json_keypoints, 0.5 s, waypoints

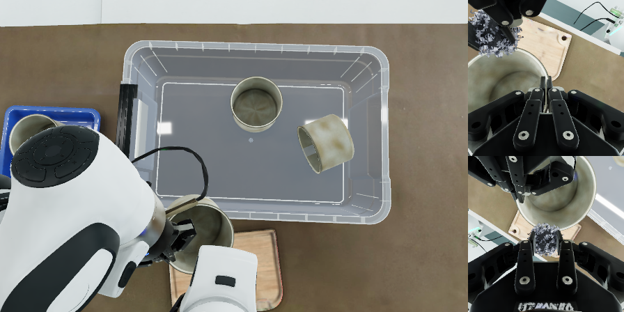R 331 37 315, 6 13 -99, 57 -82 -7, 33. L 359 111 283, -41 -8 -91, -40 91 10, 5. Camera 467 -14 861, 11 2 -99, 0 -100 -2
{"right": {"points": [324.3, 21.7, 433.8, 316.3, 58.4, 316.8, 346.7, 15.0, 313.1]}, "left": {"points": [408.7, 121.3, 391.5, 354.5, 122.5, 283.7, 364.3, 100.1, 281.4]}}

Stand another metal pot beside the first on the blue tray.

{"right": {"points": [335.2, 33.9, 425.8, 337.3, 58.0, 307.8, 348.9, 41.7, 306.4]}, "left": {"points": [404.9, 130.4, 396.6, 347.8, 136.1, 290.8, 354.6, 117.4, 288.0]}}
